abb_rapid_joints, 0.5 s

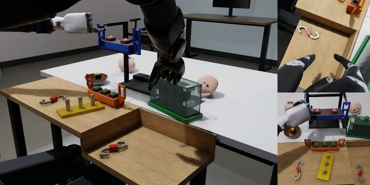R joints -90 -66 120 2 43 -9 0, 458 -259 141, -17 43 -89, 92 39 2, 34, tips -4 92 169, -5 145 185, -15 93 120, -33 96 122, -55 97 119. L joints -63 52 -63 -6 99 -3 4, 554 108 264, 99 1 -16, 1 -100 1, 41, tips -1 106 160, -1 170 167, 8 104 106, 27 105 107, 46 109 110. Camera -155 -801 418, 67 66 -34, 70 -72 -1
T_ROB_R: MoveAbsJ [-89.8,-65.6,120.0,2.2,42.9,-9.2,0.0], vmax, fine, tool0;
T_ROB_R: g_MoveTo 34.4;
T_ROB_R: Set_thumb [-3.6,92.3,169.0];
T_ROB_R: Set_index [-4.5,144.8,185.5];
T_ROB_R: Set_middle [-15.5,92.8,119.7];
T_ROB_R: Set_ring [-33.3,95.6,122.1];
T_ROB_R: Set_little [-54.7,96.5,119.4];
T_ROB_L: MoveAbsJ [-62.9,51.9,-62.6,-6.2,99.0,-3.0,4.2], vmax, fine, tool0;
T_ROB_L: g_MoveTo 41.5;
T_ROB_L: Set_thumb [-0.9,106.5,159.5];
T_ROB_L: Set_index [-0.8,170.1,167.2];
T_ROB_L: Set_middle [8.4,103.8,106.2];
T_ROB_L: Set_ring [27.1,104.9,106.9];
T_ROB_L: Set_little [45.7,109.4,109.6];

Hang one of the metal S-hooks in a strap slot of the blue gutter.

T_ROB_R: MoveAbsJ [-89.4,-58.8,115.8,-4.6,35.6,-1.8,-4.3], vmax, fine, tool0;
T_ROB_R: g_MoveTo 26.0;
T_ROB_R: Set_thumb [-3.6,92.7,168.9];
T_ROB_R: Set_index [-4.3,141.2,184.9];
T_ROB_L: MoveAbsJ [-61.6,55.6,-61.9,-12.8,97.2,-3.4,1.0], vmax, fine, tool0;
T_ROB_L: g_MoveTo 46.8;
T_ROB_L: Set_thumb [-0.8,107.1,159.4];
T_ROB_L: Set_index [-0.8,169.8,167.2];
